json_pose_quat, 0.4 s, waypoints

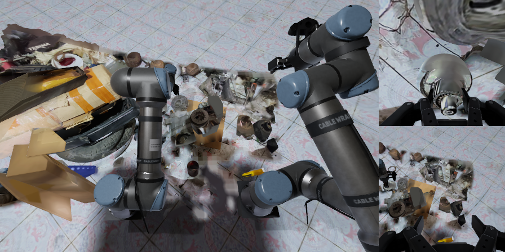R 376 -350 673, 46 2 -89, 3 -100 0, 88. L 679 219 87, -13 35 -93, -94 -34 0, 53. Camera -175 -6 1206, 51 1 -86, -1 -100 -2
{"right": {"position": [0.376, -0.350, 0.673], "rotation": [0.005, -0.971, -0.016, -0.238], "gripper": 0.088}, "left": {"position": [0.679, 0.219, 0.087], "rotation": [0.108, -0.803, 0.565, 0.157], "gripper": 0.053}}

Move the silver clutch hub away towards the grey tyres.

{"left": {"position": [0.708, 0.241, 0.085], "rotation": [0.109, -0.803, 0.564, 0.159], "gripper": 0.012}}
